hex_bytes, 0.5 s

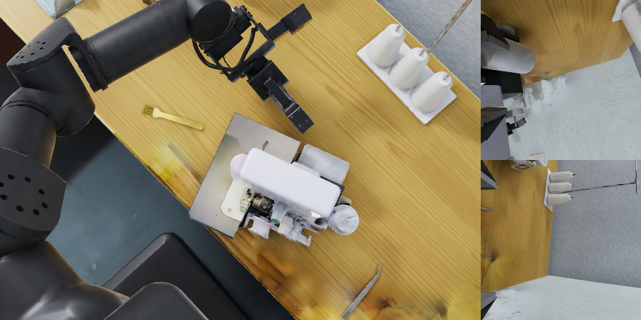R 228 884 -123, 60 28 75, 78 -2 -62, 107. L 111 942 271, 65 18 -74, -10 -94 -31, 68. Camera 1053, 0 98 22, 100 0 0

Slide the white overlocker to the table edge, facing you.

80080080080080080000085479A93D8216FB84D596
